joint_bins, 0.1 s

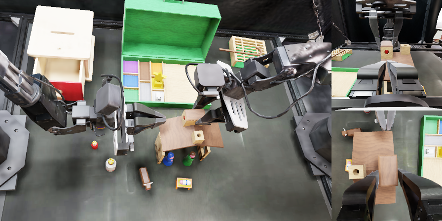R joints -2 1 16 3 45 -8, 16 -15 167, -2 47 -88, 100 5 0, 28. L joints 3 5 66 4 -71 0, 13 68 155, 3 -100 2, -100 -3 0, 0. Camera -260 191 700, 46 -21 -86, -10 -98 19

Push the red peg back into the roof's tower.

126 125 129 129 130 127 70 128 128 128 128 128 128 0
